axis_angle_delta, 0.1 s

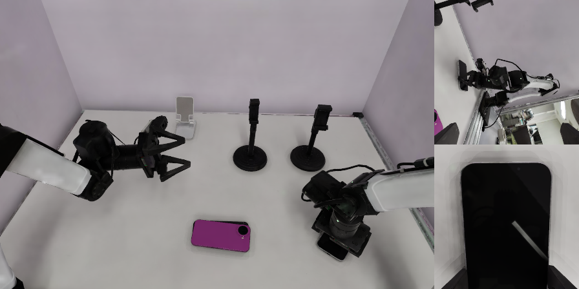R 223 -300 16, 25 -23 -94, -64 -77 2, 71. L 303 89 226, 5 -100 7, -23 5 97, 93. Camera -170 4 676, 75 1 -67, 2 -100 1

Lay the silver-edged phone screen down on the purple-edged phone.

right position: 0.1 1.0 2.7; rotation: 0.74 -0.55 0.39 3.6; gripper: 5.0
left position: 0.2 -3.1 0.2; rotation: -0.02 -0.86 0.51 0.1; gripper: 9.4
